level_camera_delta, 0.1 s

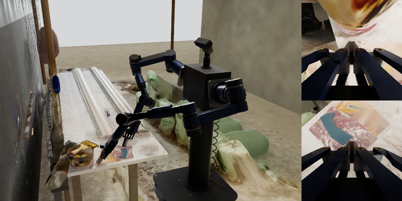R -171 861 1523, -36 80 -48, -81 -1 59, 0. L -302 864 1337, -56 82 -2, -3 0 100, 0. Base. Camera 885, 0 34 94, 100 0 0

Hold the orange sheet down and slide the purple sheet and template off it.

R511500502501500499500 L502502500500500499500 B500500500
